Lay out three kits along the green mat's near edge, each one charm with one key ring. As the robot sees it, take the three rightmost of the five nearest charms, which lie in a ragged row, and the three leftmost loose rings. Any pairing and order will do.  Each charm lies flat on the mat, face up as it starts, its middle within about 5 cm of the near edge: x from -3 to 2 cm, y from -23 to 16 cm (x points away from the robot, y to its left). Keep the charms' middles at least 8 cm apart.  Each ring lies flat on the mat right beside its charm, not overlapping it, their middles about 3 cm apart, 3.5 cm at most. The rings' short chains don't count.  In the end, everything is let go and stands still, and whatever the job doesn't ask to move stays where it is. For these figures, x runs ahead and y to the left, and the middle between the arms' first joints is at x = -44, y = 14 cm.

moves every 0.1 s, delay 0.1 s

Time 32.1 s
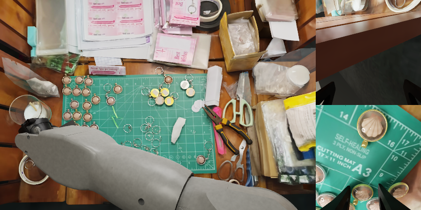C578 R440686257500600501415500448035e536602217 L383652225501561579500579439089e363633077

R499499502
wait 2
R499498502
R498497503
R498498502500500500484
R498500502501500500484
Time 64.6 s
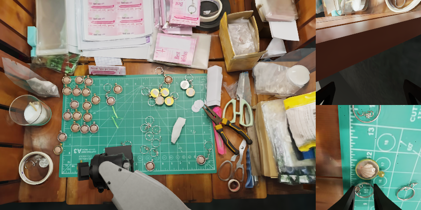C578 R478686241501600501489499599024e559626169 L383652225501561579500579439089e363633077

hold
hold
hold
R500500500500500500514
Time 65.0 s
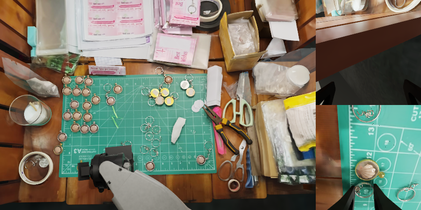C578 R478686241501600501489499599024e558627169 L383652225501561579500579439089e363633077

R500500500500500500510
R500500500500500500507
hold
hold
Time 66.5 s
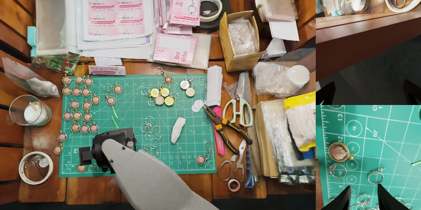C578 R479680251501600501483499599034e557624176 L383652225501561579500579439089e363633077

R503502512501498500500
R504500513
R502503507
R501506503
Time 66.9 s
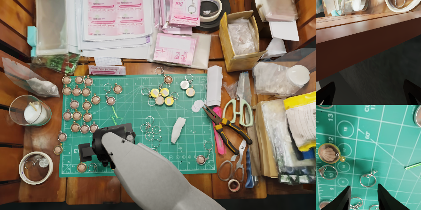C578 R480681254500600501481499598034e557623179 L383652225501561579500579439089e363633077

R499506501e501497504
R499505500e502495505
R501502500
R503497505
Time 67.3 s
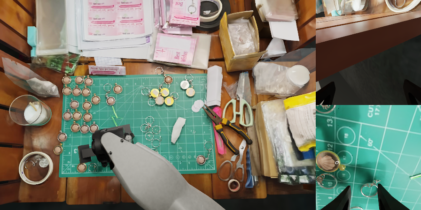C578 R478684253500600500480500598034e557623179 L383652225501561579500579439089e363633077

R502497504
R502498502
hold
hold
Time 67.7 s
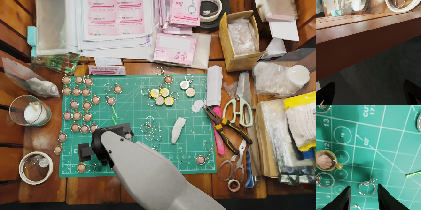C578 R478684254500600501480499598034e557622180 L383652225501561579500579439089e363633077

R502502501
R502505501
R502505501
R501505500
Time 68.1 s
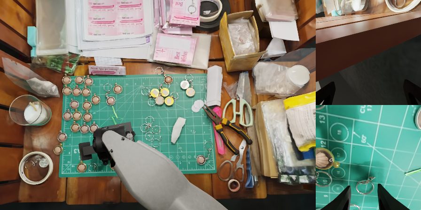C578 R479684255500600502481498598034e557622180 L383652225501561579500579439089e363633077

R499505499
R499505499
R499505498
R499505498
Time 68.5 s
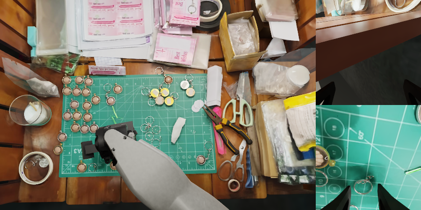C578 R480685256500600502481498598034e557622180 L383652225501561579500579439089e363633077

R498505497e501498503
R499504497e501497503
R499502497
hold
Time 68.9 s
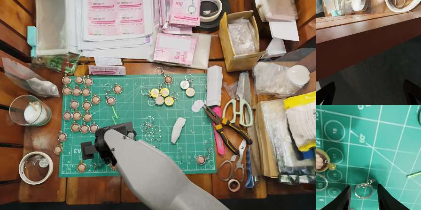C578 R479686255500600502481498598034e557622180 L383652225501561579500579439089e363633077

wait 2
R500501499
R500501499
R501501499
R502502500
R502502500
R501502499
R501502499500499500484
R501502499500499500484
R500502501500500500491
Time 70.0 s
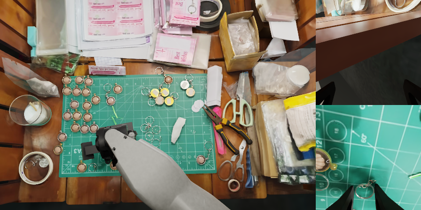C578 R479686255499600501481499598025e557622180 L383652225501561579500579439089e363633077

R500503497499499499494
R500502498500500499494
R501501500500500499494
R500501499500500500504
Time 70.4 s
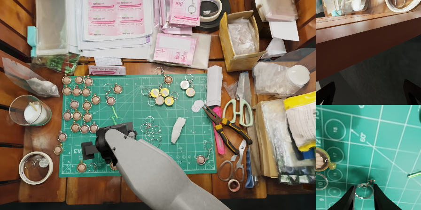C578 R479686255500600502480498598024e557622180 L383652225501561579500579439089e363633077

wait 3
R500496500
R500490500
R508482494500506500500
R517476489500512500500
R528482485500514500500
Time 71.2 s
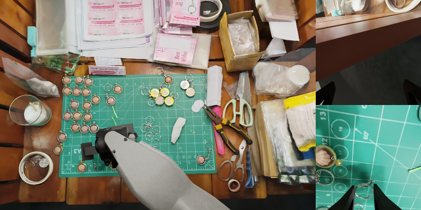C578 R481682254500600502486498599024e559621179 L383652225501561579500579439089e363633077

R534495479499512499500
R531503476498510499500
R526504477498509500500
R522500482500509500500
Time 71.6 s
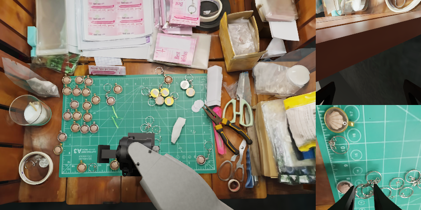C578 R492680247500600501502499600024e568617171 L383652225501561579500579439089e363633077

R520500485500508500500
R515501487499506500500e505502480
R512504489499507500500e500507481
R508506490499508500500
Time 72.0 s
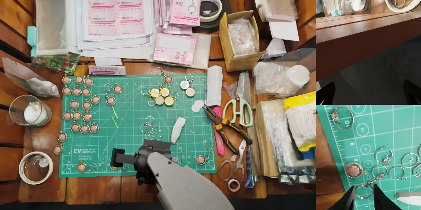C578 R501679244501600502514498599024e572616164 L383652225501561579500579439089e363633077

R503507488498507500500
R503505492499506500500
R501502496500504501500
R496507493
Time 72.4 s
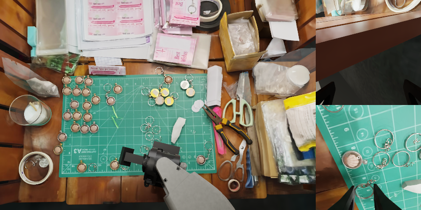C578 R505680242502600502523497597024e571619158 L383652225501561579500579439089e363633077

R495508494
R497507499e491510493
R498504500e492509494
R497503498
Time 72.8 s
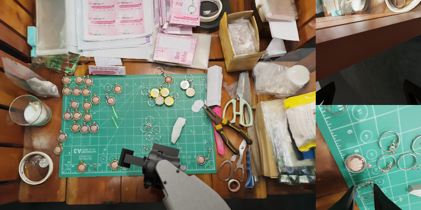C578 R504682242502600502524497597024e570622156 L383652225501561579500579439089e363633077

R496502496
R498500499
hold
hold
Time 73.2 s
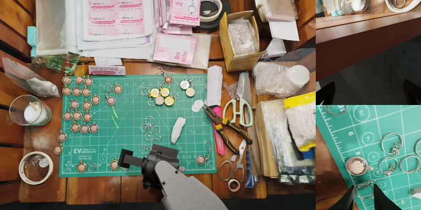C578 R503683241501600501524498597024e568623154 L383652225501561579500579439089e363633077

R499502499
R499504498
R499506499
R498506499e492509493
R499505500e490510493
R497505498
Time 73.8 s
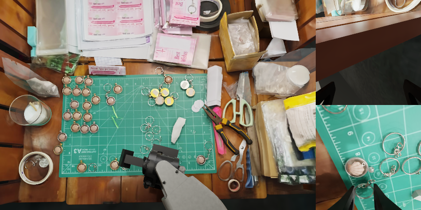C578 R504685241501600502524498597024e567624154 L383652225501561579500579439089e363633077

R496504496
R499502498
hold
hold
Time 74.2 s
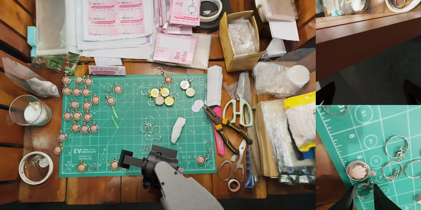C578 R503686240501600501524499597024e566626152 L383652225501561579500579439089e363633077

hold
R500500500500500500514
R500500500500500500510
R500500500500500500507
hold
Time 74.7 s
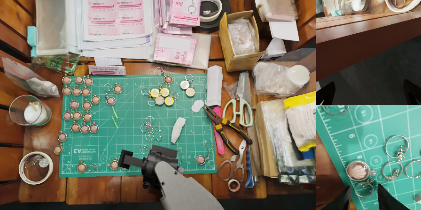C578 R503686240501600501524499597034e566626152 L383652225501561579500579439089e363633077

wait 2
R499492500
R500484500
R501476501501492500500
R504470503502484500500
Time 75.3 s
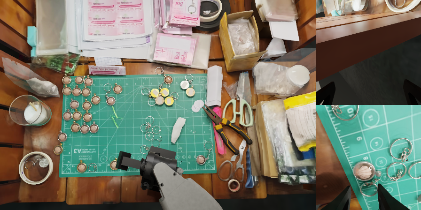C578 R501682239500600500520500598034e567624153 L383652225501561579500579439089e363633077

R514466504501480499500
R519464503501481499500
R524468504501481499500
R525473502501481499500
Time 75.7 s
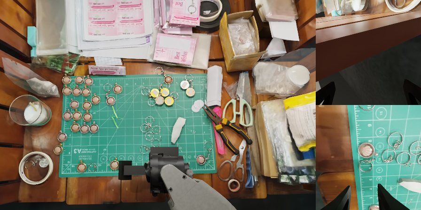C578 R506671240500600501496499600034e574618155 L383652225501561579500579439089e363633077

R520483501501489499500
R515489500500497499500e519474504
R507495500e513481505
R504496502
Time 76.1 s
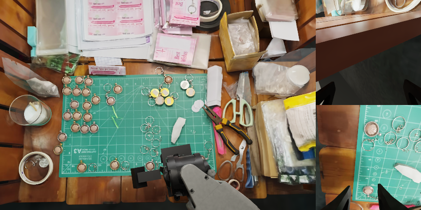C578 R513666239500600500482500598034e581609156 L383652225501561579500579439089e363633077

R504494507
R500498502
hold
hold
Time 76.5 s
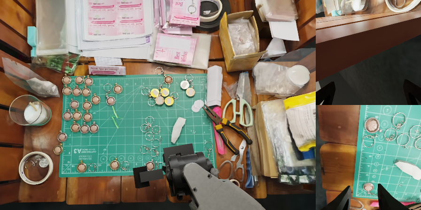C578 R514665240501600500483500598034e582607157 L383652225501561579500579439089e363633077

hold
hold
hold
hold
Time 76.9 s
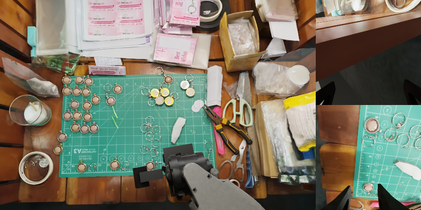C578 R514665240501600500483500598034e582607157 L383652225501561579500579439089e363633077

hold
hold
hold
hold
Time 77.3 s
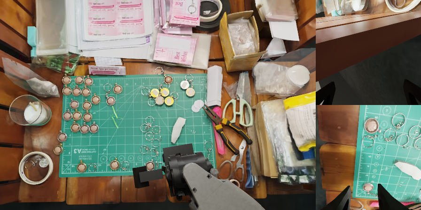C578 R514665240501600500483500598034e582607157 L383652225501561579500579439089e363633077

hold
hold
hold
hold
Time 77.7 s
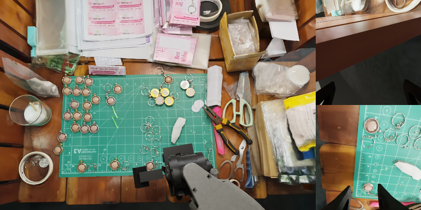C578 R514665240501600500483500598034e582607157 L383652225501561579500579439089e363633077

done
